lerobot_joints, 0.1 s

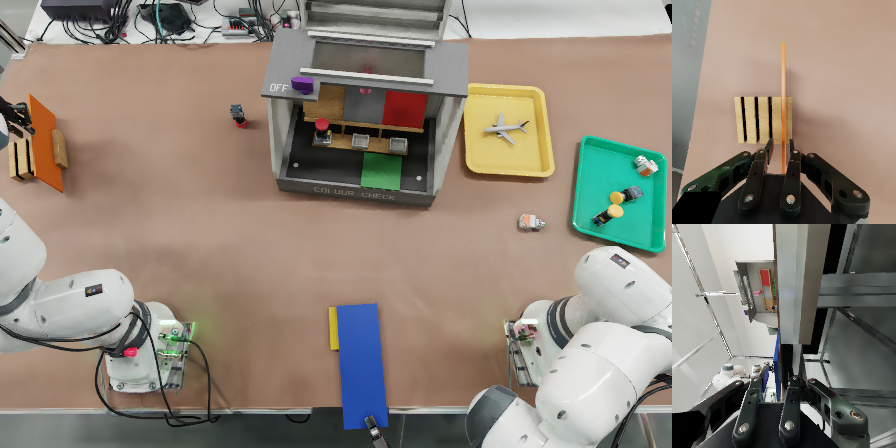R joints 127 74 21 -83 -83 60 -111, -225 -55 -1, 89 46 6, 8 -1 -100, 32. L joints 16 29 22 -101 -15 128 25, 530 914 143, 1 1 -100, 33 -94 0, 26. Camera -88 16 1042, 35 1 -94, 0 -100 -1
{"right_j1.pos": 127.3, "right_j2.pos": 74.3, "right_j3.pos": 21.4, "right_j4.pos": -83.4, "right_j5.pos": -82.6, "right_j6.pos": 60.0, "right_j7.pos": -111.2, "right_grip.pos": 37, "left_j1.pos": 16.4, "left_j2.pos": 28.6, "left_j3.pos": 21.5, "left_j4.pos": -100.5, "left_j5.pos": -15.3, "left_j6.pos": 128.3, "left_j7.pos": 25.0, "left_grip.pos": 31}

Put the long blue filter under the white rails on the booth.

{"right_j1.pos": 126.2, "right_j2.pos": 73.1, "right_j3.pos": 21.2, "right_j4.pos": -85.7, "right_j5.pos": -83.0, "right_j6.pos": 61.2, "right_j7.pos": -109.3, "right_grip.pos": 37, "left_j1.pos": 16.4, "left_j2.pos": 28.6, "left_j3.pos": 21.5, "left_j4.pos": -100.5, "left_j5.pos": -15.3, "left_j6.pos": 128.3, "left_j7.pos": 25.0, "left_grip.pos": 31}
